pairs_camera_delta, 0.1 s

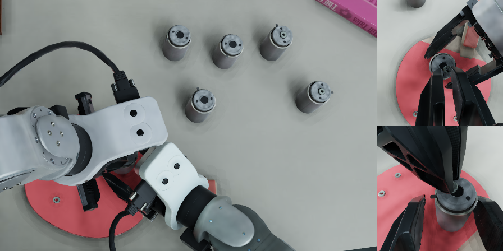R -82 40 701, -78 -47 41, 60 -74 30, 45. L -75 33 658, 33 9 94, 31 93 -19, 7. Camera 733, 16 -25 -96

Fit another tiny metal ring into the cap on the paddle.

R: position x=+0 y=+0 z=+0 rotation rx=+0.1 ry=+0.0 rz=+0.0 grip=+1 | L: position x=+0 y=+0 z=+2 rotation rx=+0.3 ry=-0.3 rz=+0.3 grip=-4
